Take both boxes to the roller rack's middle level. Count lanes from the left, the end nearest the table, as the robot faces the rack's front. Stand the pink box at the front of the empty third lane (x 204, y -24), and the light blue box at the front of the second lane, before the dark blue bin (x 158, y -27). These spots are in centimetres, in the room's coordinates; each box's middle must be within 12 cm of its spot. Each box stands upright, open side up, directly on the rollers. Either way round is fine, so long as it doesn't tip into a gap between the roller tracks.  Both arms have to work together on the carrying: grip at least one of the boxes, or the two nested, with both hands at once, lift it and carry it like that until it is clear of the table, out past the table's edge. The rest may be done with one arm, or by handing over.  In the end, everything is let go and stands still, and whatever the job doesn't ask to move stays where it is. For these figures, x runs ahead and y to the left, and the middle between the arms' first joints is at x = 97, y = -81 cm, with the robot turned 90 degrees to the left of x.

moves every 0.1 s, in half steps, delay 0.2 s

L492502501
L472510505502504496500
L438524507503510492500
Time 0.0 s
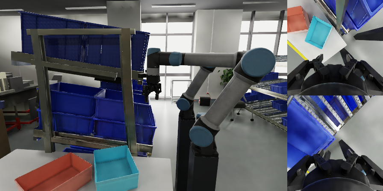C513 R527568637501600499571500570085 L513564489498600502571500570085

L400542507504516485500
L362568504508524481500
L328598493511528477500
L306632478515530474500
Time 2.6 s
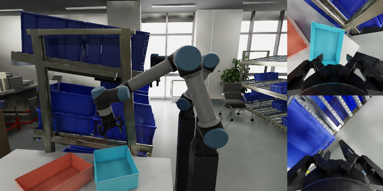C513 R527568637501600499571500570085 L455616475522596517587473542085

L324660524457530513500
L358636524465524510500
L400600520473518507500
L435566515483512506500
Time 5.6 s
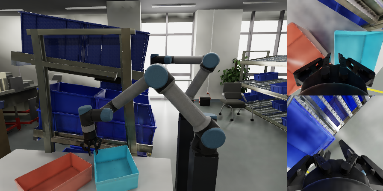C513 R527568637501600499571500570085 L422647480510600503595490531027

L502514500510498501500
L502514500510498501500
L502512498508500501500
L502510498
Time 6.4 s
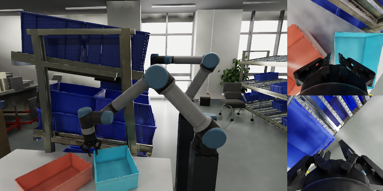C513 R527568637501600499571500570085 L422649480508599510595490531027

L502504498
hold
hold
hold
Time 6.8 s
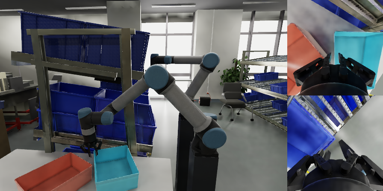C513 R527568637501600499571500570085 L422649480508599510595489530027

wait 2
L500510502
L500522502
L502534504
L503542506
L503542506
L503544506
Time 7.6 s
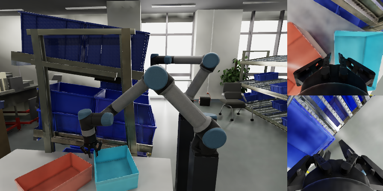C513 R527568637501600499571500570085 L422652480508599510595489530027

L503546506
L503548506
L503550508
L503546508
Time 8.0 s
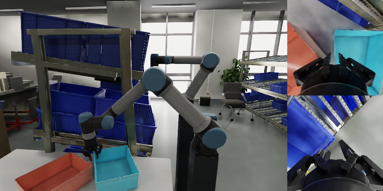C513 R527568637501600499571500570085 L422657480508599510595489531027

L503534506500500500473
L503522506500500500473
L500512504500500500473
L500506504
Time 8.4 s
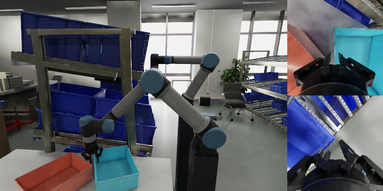C513 R527568637501600499571500570085 L423662481508599510595489531027

L500504504500500500482
hold
hold
hold
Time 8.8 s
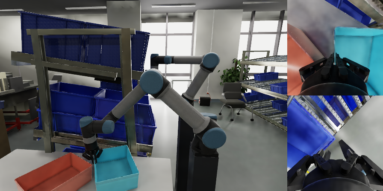C513 R527568637501600499571500570085 L423663481508599510595489531003

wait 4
L502490500
L502478500
L509470495
L517464490
L522460483
L526458479
L528458477
L529458475
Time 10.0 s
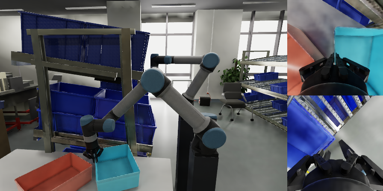C513 R527568637501600499571500570085 L425661481509599510595489531003

L524462477
L518470484
L511476489
L505482491
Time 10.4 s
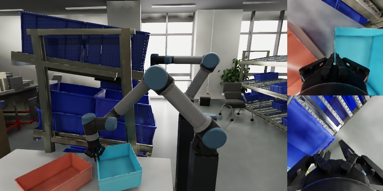C513 R527568637501600499571500570085 L428657478509599510595489531003

L501486494
L499488494
L498488496
L498492496
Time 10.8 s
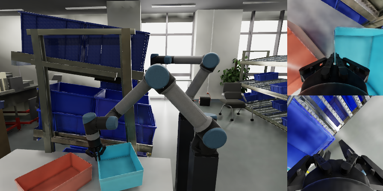C513 R527568637501600499571500570085 L429656477509599510595489531003

L498494498
hold
hold
hold
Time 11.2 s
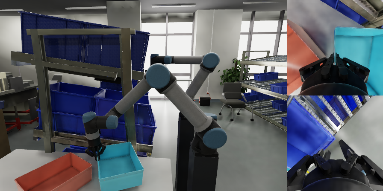C513 R527568637501600499571500570085 L429654477508599510595489531003

hold
L504502496498496500497
L517506476498484500497
L540510449498466500497
L569512418498444500497
L598516390498424502497
L626516369498406502497
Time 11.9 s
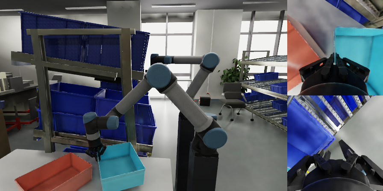C513 R527568637501600499571500570085 L431655474508599510593489536003

L651518360500394502497
L669516358500388500497
L680514365502386500497
L679510379502390500497
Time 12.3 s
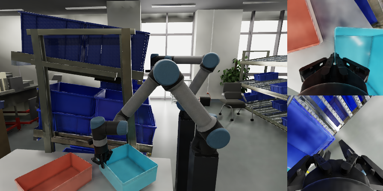C513 R527568637501600499571500570085 L444657459503599511574490566003

L670508398502400500497
L648504419502414500497
L614504443502436502497
L577502465502458502497
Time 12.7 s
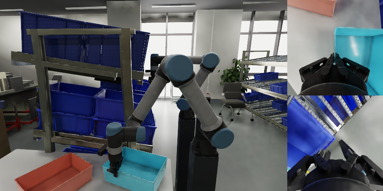C513 R527568637501600499571500570085 L465658444498599512537490592003

L546502481502476502497
L525502491500486500497
L512500497500494500497
L506500499
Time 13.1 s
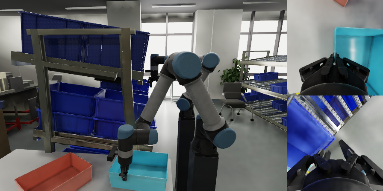C513 R527568637501600499571500570085 L476658439495599511517490598003

hold
hold
hold
hold
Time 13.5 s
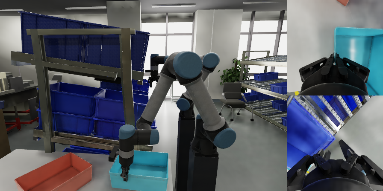C513 R527568637501600499571500570085 L477658438495599511515490598003

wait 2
R504500500500500500465 L500504500
R508500499500500500465 L500508500
R510500499500500500465 L500512500
R512500499 L500514500
R512500499500500500476 L500516500
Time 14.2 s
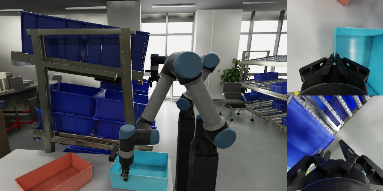C513 R527568637501600499571500570080 L477658438494599511515490598003

R512500499500500500491 L502516502
R512500501 L502516502
R512500501 L502516502
R510500501 L502516502
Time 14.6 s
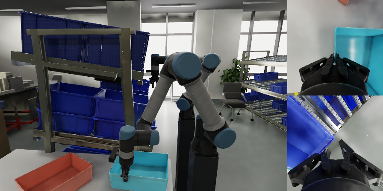C513 R528568636501600499571500570050 L477659438494599511515490598003

R510500501 L502514502
R510500499 L502514500
R510500499 L502514502
R510500499 L502514502
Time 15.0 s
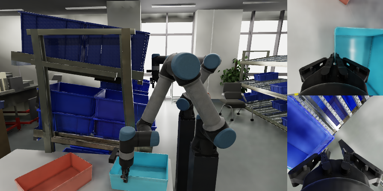C513 R530568637501600499571500570050 L477660438494599511515490598003

R510500499 L502514502
R508500499 L502514502
R508500501 L502514502
R508500501 L502514502
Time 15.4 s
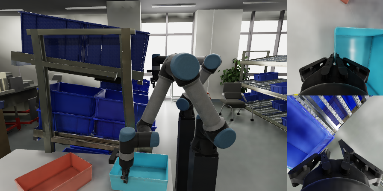C513 R531568636501600499571500570050 L477661438494599511515490598003

R506500501 L502512500
R506502499 L502510502
R504502500 L502508502
L502508502
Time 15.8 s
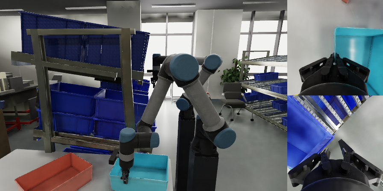C513 R531568636501600499571500570050 L477662438494599511515490598003

L502506502
L502506500
L502504500
hold
hold
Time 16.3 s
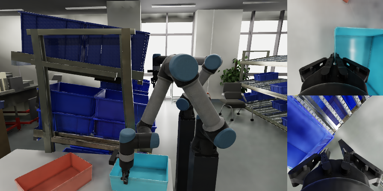C513 R532568636501600499571500570050 L477663438494599511515490598003

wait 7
R499500492
R499506472500498502500
R499516438502494504500
R502526397503490508500
R512536358503486510500
R526546324503484512500
R545552298502482514500
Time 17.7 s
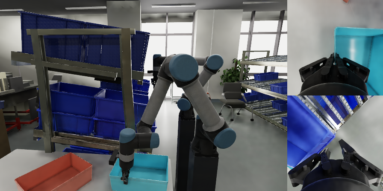C513 R532569630500600500570500571050 L477663438494599511515490598003

R570558283500480516500
R594560280496478519500
R615562288494478517500
R631560304490478517500
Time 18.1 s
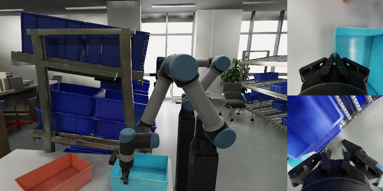C513 R536575607494600501564503576050 L477663438494599511515490598003

R637556327489480513500
R635550356487482512500
R620540388489486509500
R594530421491488507500
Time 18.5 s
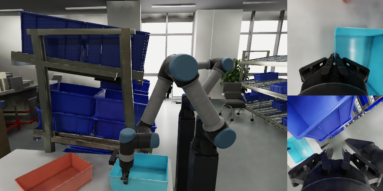C513 R550583583488599497557510582050 L477663438494599511515490598003

R563518451494492505500
R537510472496496502500
R520506484
R509502491
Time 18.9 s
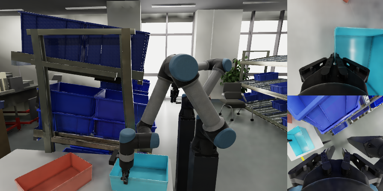C513 R562587572485599493552514584050 L477663438494599511515490598003

R506502495
hold
hold
hold
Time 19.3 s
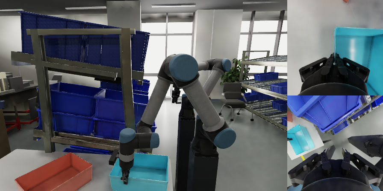C513 R564587571484598492552515584050 L477663438494599511515490598003

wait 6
R496498498
R483496490502498500500
R465494476502494502500
R441492456505492506500
R416494435505488507500
R391498412507486511500
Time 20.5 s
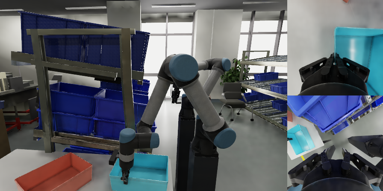C513 R563587570484598492551515585050 L477663438494599511515490598003

R372510388510482513500
R360526365510480515500
R351548342510478515500
R351572322510478517500
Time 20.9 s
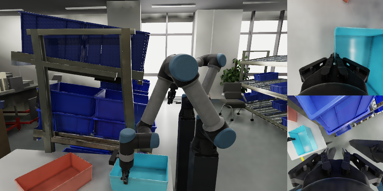C513 R551587561481598494546514588050 L477663438494599511515490598003

R355598303510476517500
R392584345508482513500
R403606336508482515500
R414628331508482515500
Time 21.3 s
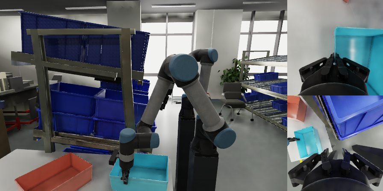C513 R534594541475597496537513592050 L477663438494599511515490598003

R423656318508480517500
R443630354506484513500
R455646354506484513500
R468656359506484513500
